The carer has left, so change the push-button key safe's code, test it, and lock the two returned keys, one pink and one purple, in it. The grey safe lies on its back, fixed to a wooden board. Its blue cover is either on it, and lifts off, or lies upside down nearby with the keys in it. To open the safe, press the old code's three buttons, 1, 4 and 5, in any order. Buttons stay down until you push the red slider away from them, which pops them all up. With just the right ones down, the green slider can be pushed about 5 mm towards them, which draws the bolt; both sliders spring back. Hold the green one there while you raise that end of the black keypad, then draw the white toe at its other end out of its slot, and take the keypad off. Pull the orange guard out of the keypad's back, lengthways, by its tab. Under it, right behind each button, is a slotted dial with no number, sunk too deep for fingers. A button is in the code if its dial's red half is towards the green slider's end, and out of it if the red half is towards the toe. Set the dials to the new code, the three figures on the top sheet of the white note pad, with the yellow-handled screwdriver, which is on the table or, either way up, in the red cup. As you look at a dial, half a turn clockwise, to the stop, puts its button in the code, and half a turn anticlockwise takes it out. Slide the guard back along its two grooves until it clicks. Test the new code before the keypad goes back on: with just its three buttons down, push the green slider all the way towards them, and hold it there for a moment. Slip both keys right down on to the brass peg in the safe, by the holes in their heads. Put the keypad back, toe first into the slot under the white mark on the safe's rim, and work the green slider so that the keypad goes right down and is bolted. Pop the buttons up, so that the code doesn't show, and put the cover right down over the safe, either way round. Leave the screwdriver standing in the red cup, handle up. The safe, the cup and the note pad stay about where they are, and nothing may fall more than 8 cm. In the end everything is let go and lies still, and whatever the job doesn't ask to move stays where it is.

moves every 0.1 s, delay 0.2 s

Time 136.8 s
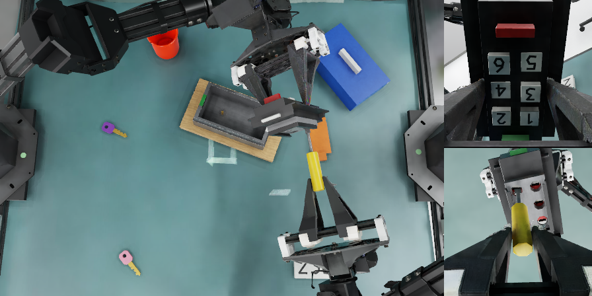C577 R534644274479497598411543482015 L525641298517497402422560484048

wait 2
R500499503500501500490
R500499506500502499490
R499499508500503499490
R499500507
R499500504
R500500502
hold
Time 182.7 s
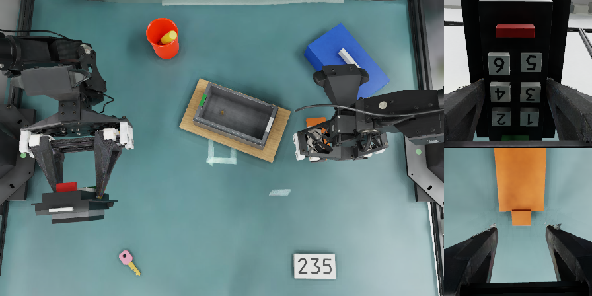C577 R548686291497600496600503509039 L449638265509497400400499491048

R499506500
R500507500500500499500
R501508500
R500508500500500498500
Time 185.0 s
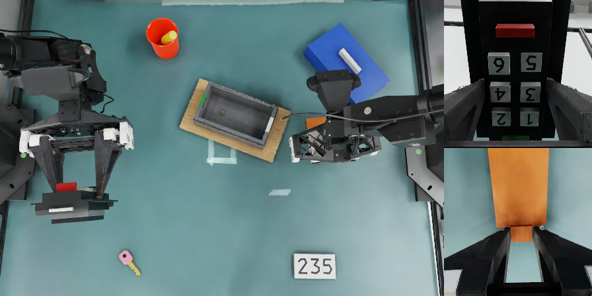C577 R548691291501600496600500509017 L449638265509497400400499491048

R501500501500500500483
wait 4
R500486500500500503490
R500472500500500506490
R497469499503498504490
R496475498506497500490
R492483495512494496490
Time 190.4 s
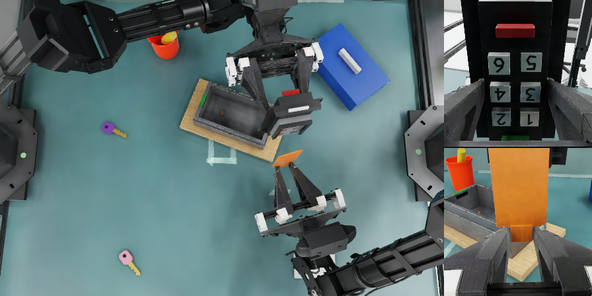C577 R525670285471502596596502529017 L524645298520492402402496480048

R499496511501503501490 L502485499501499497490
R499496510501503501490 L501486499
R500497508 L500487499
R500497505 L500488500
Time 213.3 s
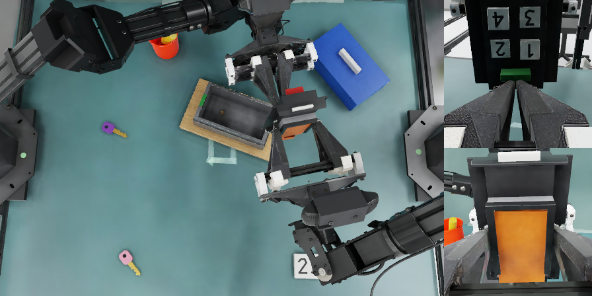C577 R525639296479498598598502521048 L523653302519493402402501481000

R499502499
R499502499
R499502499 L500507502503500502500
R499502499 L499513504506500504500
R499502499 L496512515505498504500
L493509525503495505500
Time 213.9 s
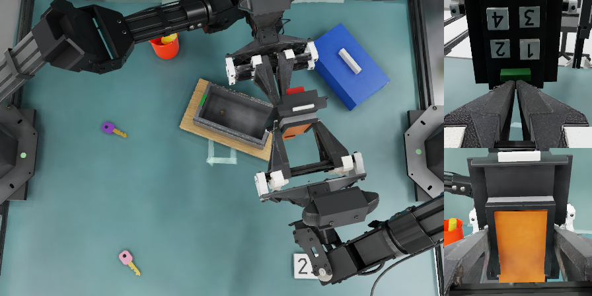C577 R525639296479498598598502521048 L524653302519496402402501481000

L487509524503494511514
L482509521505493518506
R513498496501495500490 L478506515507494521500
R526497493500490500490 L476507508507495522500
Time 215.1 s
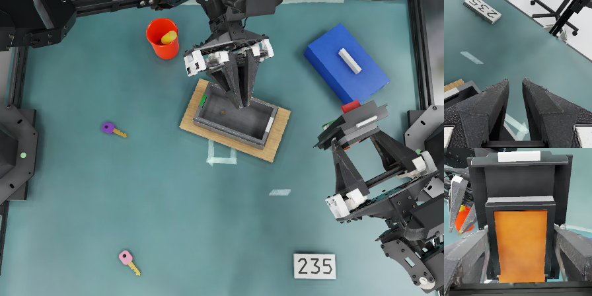C577 R548637290453500588588501547048 L505658305527530409421453461011

R505500503 L462517507516495519505
R503500503 L461517507517495519500
R502501502 L460517507517494518506
R502501502 L460517506518495517500
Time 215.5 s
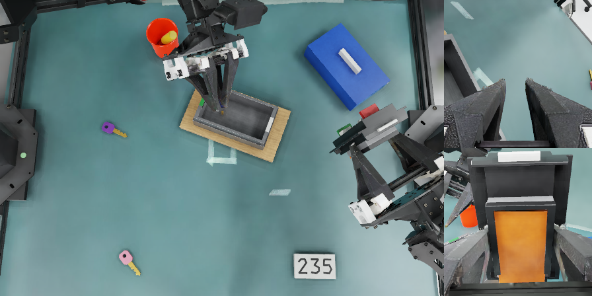C577 R551637289450500587587502550048 L495660305524550417434446448016

R502500501 L459519505519496516506
L458519504519496516500
L457519503520496515506
L456520503520497514500
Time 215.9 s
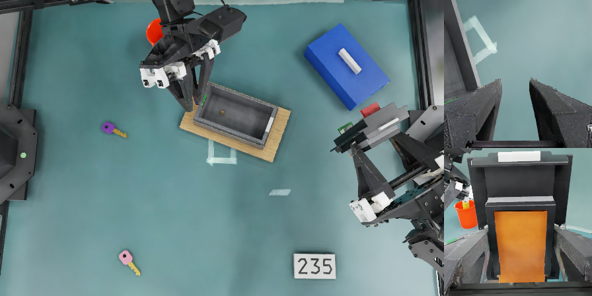C577 R551637289450499587587502550048 L485662306521567429446447434022

L455520503521498513506
L453520504522498513500
L453520505523498512507
L452520505523499510505
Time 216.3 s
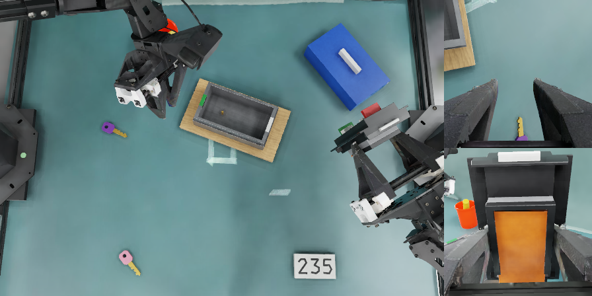C577 R552637289450499587587501550048 L471664305513585450458459419030

L451521506523500509507
L450522507524501508505
L450522507524502505507
L450521507524504504505
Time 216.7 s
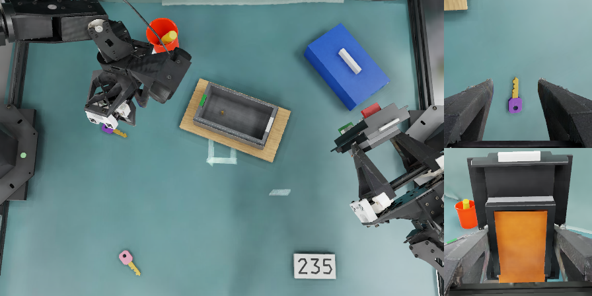C577 R552637289450499587587501550048 L457667305508596473463478410038

L464518508517503504500
L471523508513503503500
L474528508511503503500
L477527508510503503500
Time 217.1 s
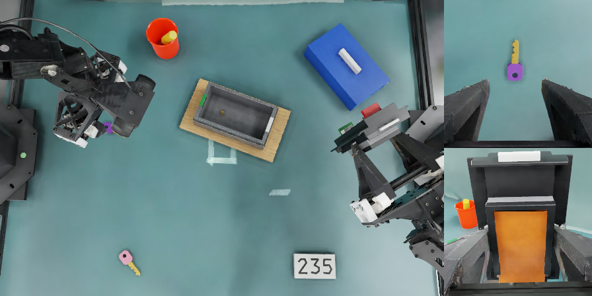C577 R552637289450499587587501550048 L447669304509599491461495408042

L484527507507503504500
L488527507504502505500
L489526507503501506500
L489525507503501506500
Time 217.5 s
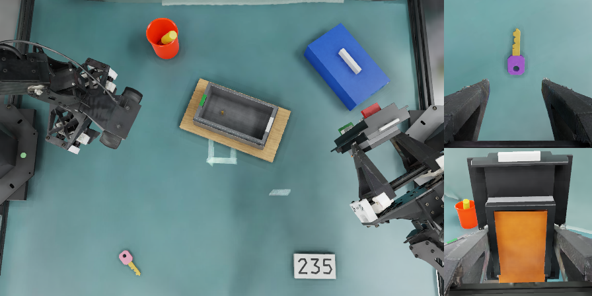C577 R552637289450499587587502550048 L443675305511599498460503409042

L489524507503501506500
L489523507502501506500
L489523506502502506500
L489523506502502506500
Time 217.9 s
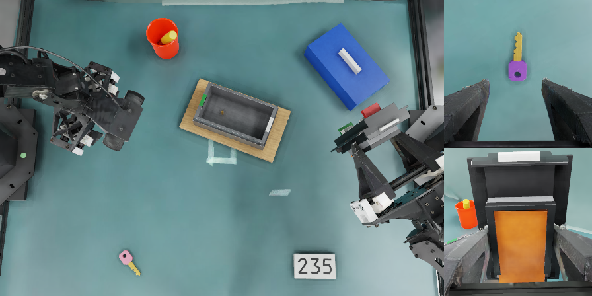C577 R552637289450499587587502550048 L443678305511599499460504408042

L488521506502502506500
L488518506502502506500
L487515507502502506500
L488514506502502506500
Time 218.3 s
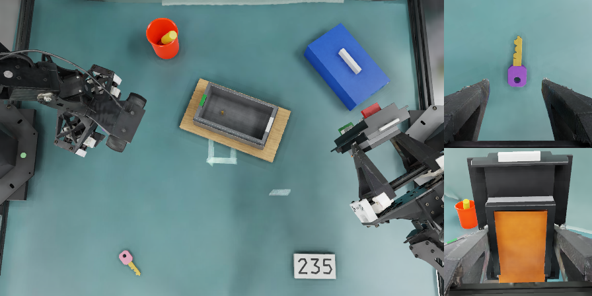C577 R552637289450499587587502550048 L443680305512599499461504408042

L488514506503502506500
L487514506503502507500
L491511505502501505500
L495506503
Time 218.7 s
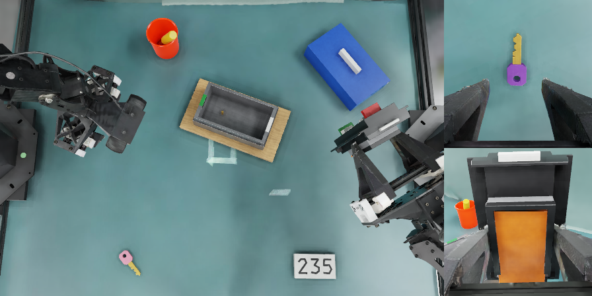C577 R552637289450499587587502550048 L442682305509600500459504409042

L497503502
L498502502
L499501501
hold
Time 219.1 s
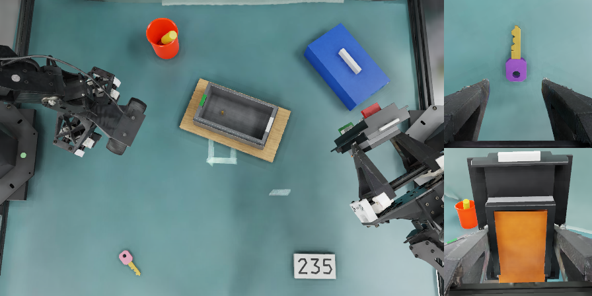C577 R552637289450499587587502550048 L440684306506600501458503409042

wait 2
L500502501
L500505501500499501500
L500510501499499502500
L499512500
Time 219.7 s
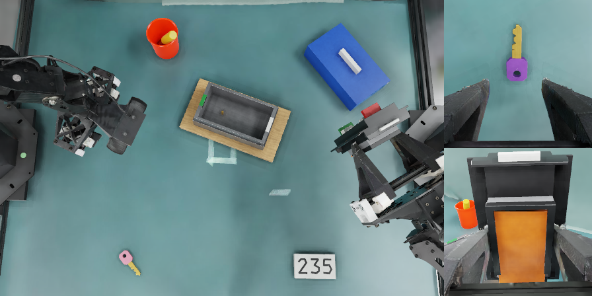C577 R552637289450499587587502550048 L440684306506600501459503409042

L500512500499500502500
L500507500
L500506499500500502500
L501506499
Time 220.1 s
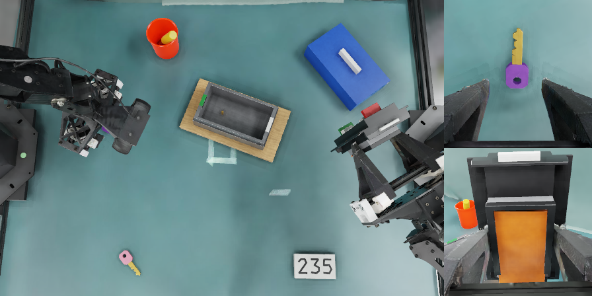C577 R552637289450499587587502550048 L440688307503600500460501408042

L501508499500501501500
L501508499
L501507499500501501500
L500504499
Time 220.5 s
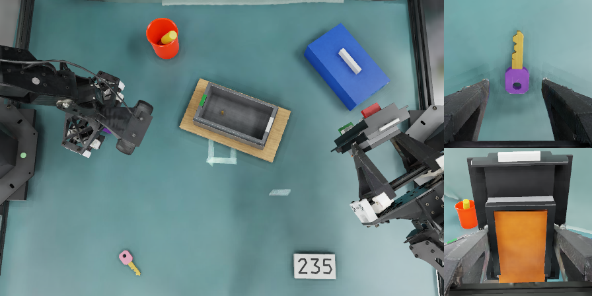C577 R552637289450499587587502550048 L440691307501600500460500408042

L500501499
hold
hold
L501500499500501500460
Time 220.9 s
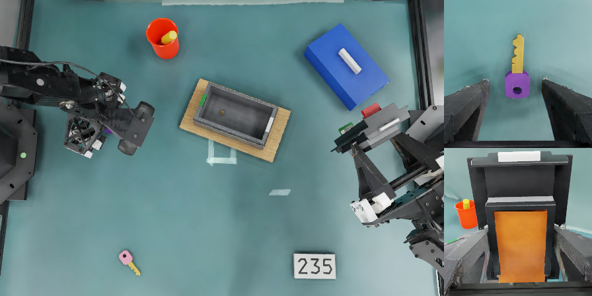C577 R552637289450499587587502550048 L440692307500600500460500408042

L501500499500501500460
L501500499500501500472
L501500499500501500482
L501500499500501500482
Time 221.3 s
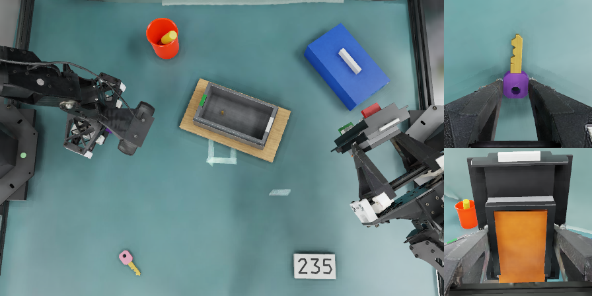C577 R552637289450499587587502550048 L440692307500600500461500408019

L501500500500501500482
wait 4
L502485499501501497490
L503471500502501494490
L517457502502500489490
L531451503503499486490
L545453504502498487490
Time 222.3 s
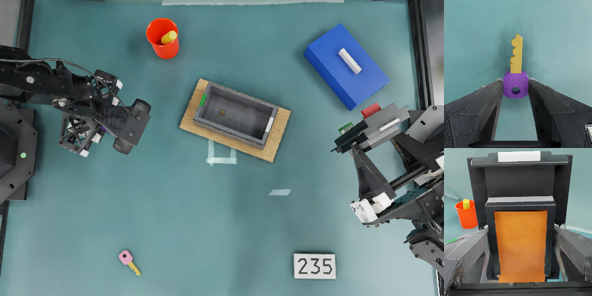C577 R552637289450499587587502550048 L440685307504600501460503408019

L553459504502499489490
L552473503501500495490
L549485503500500499490
L547491502499500501490
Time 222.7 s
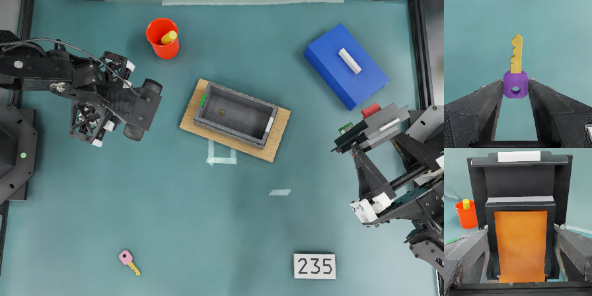C577 R552637289450499587587502550048 L454674309515599503464509407019

L532493501
L532493500499500501490
L538492501499500502490
L545492500499500502490
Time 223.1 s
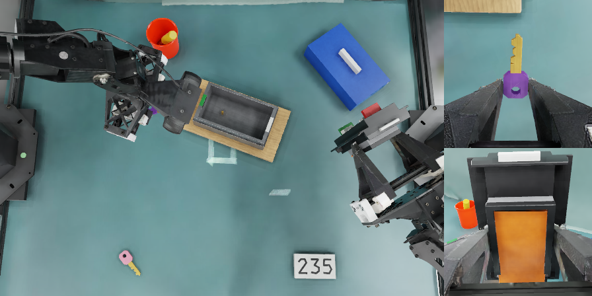C577 R552637289450499587587502550048 L467672311512599502464507407019

L532493499
L533492499500500500490
L539491500499500501490
L545490500499500501490
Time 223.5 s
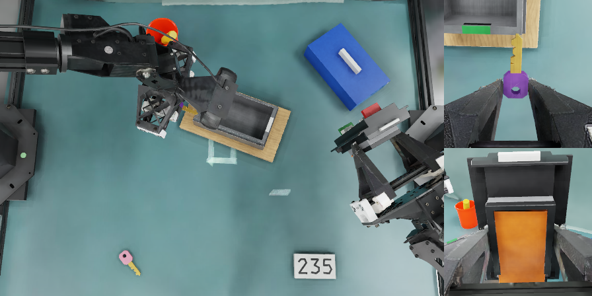C577 R552637289450499587587502550048 L479672312507600501465504406019

L532490499
L530493498500500500490
L532494499
L532495498499500500490
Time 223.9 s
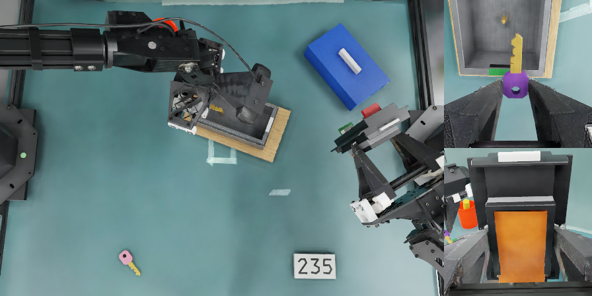C577 R552637289450499587587502550048 L490673313503600500466501406019

L525493498
L516496497
L509499497500501497490
L507500496500501497490
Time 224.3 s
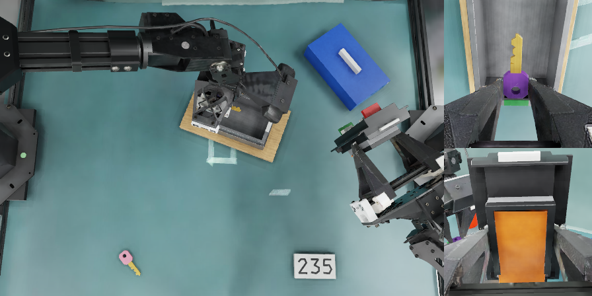C577 R552637289450499587587502550048 L497675314500600499467500406019

L506499496500501497490
L505500496500501497490
L503500496
L503500496
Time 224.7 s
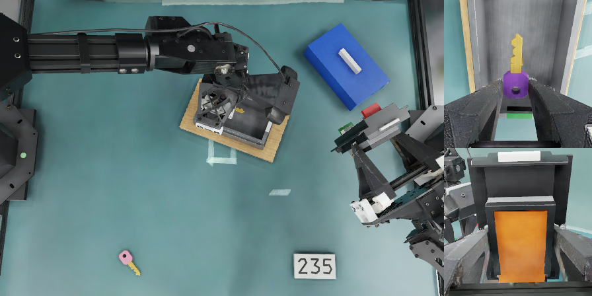C577 R552637289450499587587502550048 L498678314501600500467500406019

L503500496
L503498496
L502495496
L502493496
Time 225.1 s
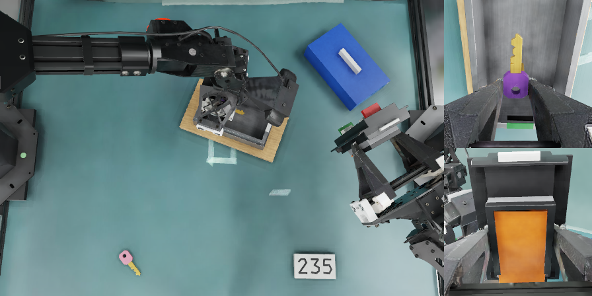C577 R552637289450499587587502550048 L498681314502600500467500406019

L502492496
L503491496
L503491496
L503491496
L503492497
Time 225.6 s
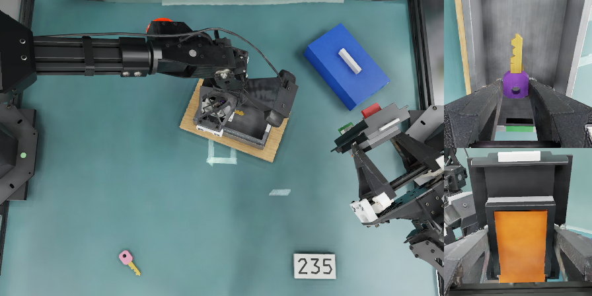C577 R552637289450499587587502550048 L498681314502600499467500406019

L502492498
L502493500
L501494501
L500498501
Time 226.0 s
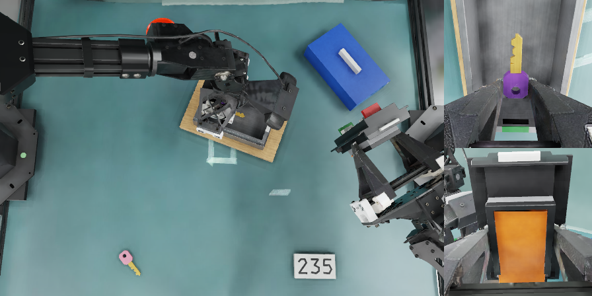C577 R552637289450499587587502550048 L498680313502600499466500406019

L501498501
hold
hold
hold
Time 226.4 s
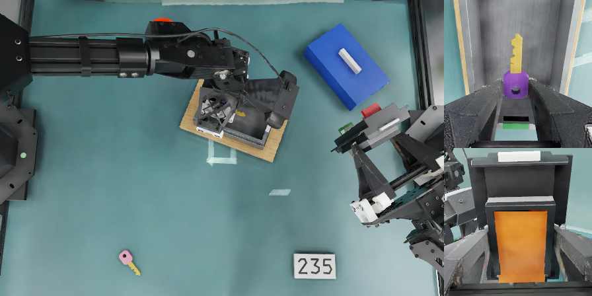C577 R552637289450499587587502550048 L499679313503600499466501406019

L500501499
L499502499500501501490
L500504500
L499508500
L500510500500501502490
L499512500
L499512499
L499512500
L499510500
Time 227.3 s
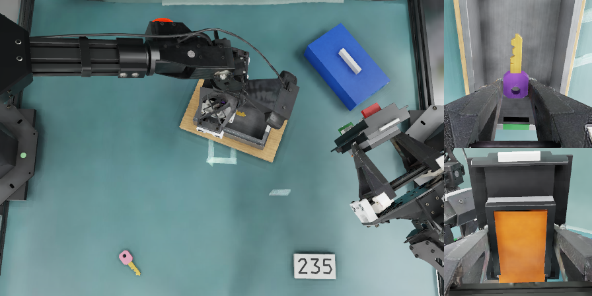C577 R552637289450499587587502550048 L499680313503600499466501406019

L499510500
L499510500
L499510500
L500508500
L500505499
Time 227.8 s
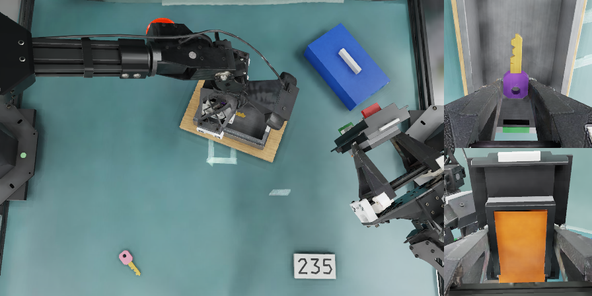C577 R552637289450499587587502550048 L499681313502600499466500406019

hold
hold
hold
hold
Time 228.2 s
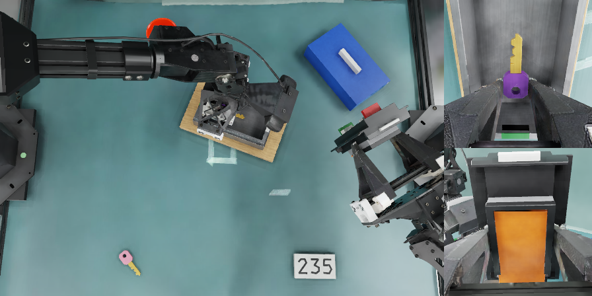C577 R552637289450499587587502550048 L498683313501600499465500406019

hold
L500502501
L500504501
L500505501
L499506500499500501490
L498507500
L499507501
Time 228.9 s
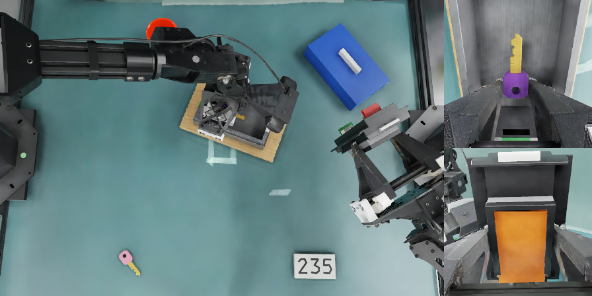C577 R552637289450499587587502550048 L499684313501600499465500406019

L499504500
L499503501
hold
L498501500
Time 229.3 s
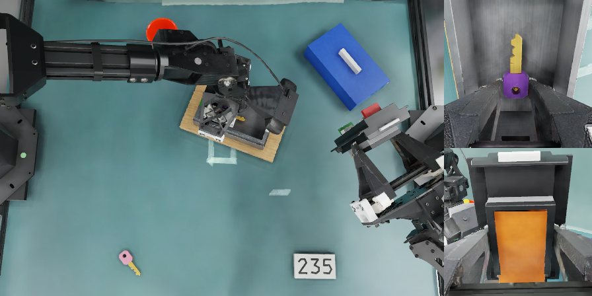C577 R552637289450499587587502550048 L499685313501600499465499406019

L498501500
L498501500
L499501501500499501514
L499501500500500501506
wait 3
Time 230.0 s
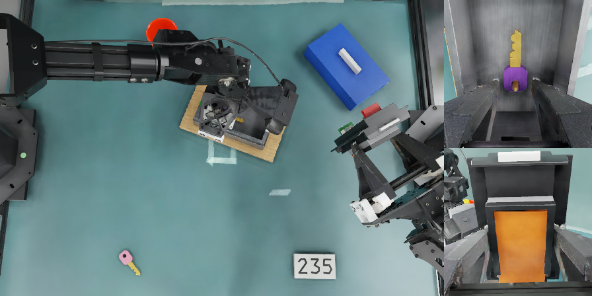C577 R552637289450499587587502550048 L499686313500600499465499406025

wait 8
L500489500500500498500
L501477500500500497500
L500461500500500498506
L502446500500500498506
L495450489501501498505
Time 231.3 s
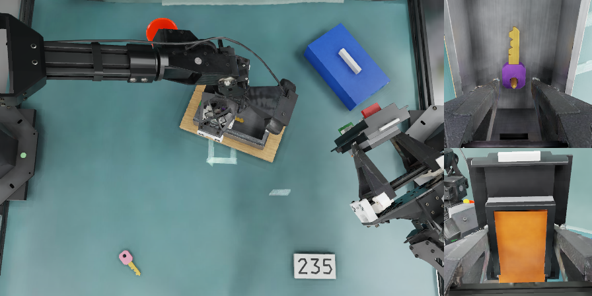C577 R552637289450499587587502550048 L498683312499600498465498406026

L488461477501502499500
L489474479
L485486474500504500500
L480493472500504500500
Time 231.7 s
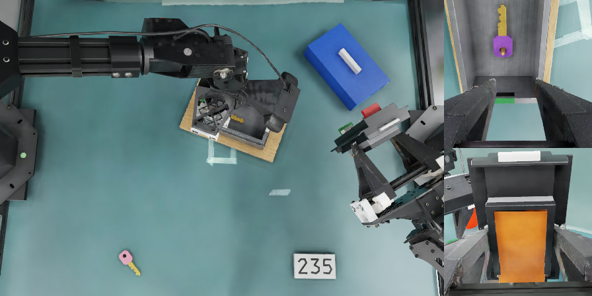C577 R552637289450499587587502550048 L496672309498600499464498407031

L478495468500504499500
L477496465500504499505
L477497464500505499505
L477498464500505498500
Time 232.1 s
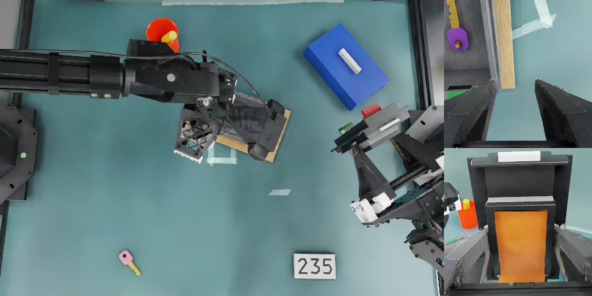C577 R552637289450499587587502550048 L488672297496600499459497409032

L477498465500506498500
L476498465500506498500
L476499466500506498500
L476500466500507498500
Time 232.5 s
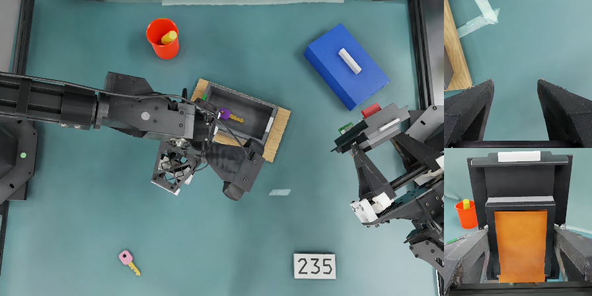C577 R552637289450499587587502550048 L481673286496600499453497412035

L476500465500507498500
L477500466500507498500
L476501466500508497506
L476501466500508497506
